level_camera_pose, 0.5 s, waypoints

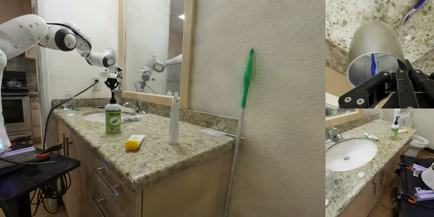R -423 79 1401, -6 95 31, -99 -9 8, 6. Camera 221, 1 15 99, 100 -4 0
R394520600494595531401491508006

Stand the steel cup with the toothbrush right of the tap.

R397517557493595531401491506000
